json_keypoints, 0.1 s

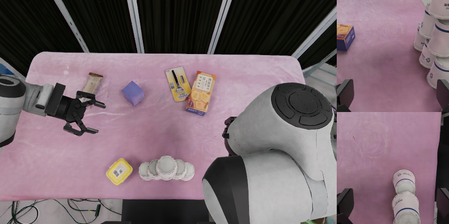R 332 -181 318, 0 -1 -100, -100 0 0, 85. L 460 219 216, -13 -86 -50, -99 15 0, 85. Camera 233 -16 863, 37 0 -93, 1 -100 1
{"right": {"points": [331.9, -179.8, 437.9, 384.8, -181.6, 318.0, 279.9, -181.1, 317.7]}, "left": {"points": [475.7, 321.6, 276.2, 408.0, 227.1, 216.0, 511.7, 211.0, 216.1]}}

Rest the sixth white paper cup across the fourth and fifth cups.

{"right": {"points": [330.0, -195.6, 437.9, 382.2, -195.2, 317.8, 277.3, -197.1, 318.0]}, "left": {"points": [475.8, 321.7, 276.2, 407.9, 227.2, 216.1, 511.6, 210.9, 216.2]}}
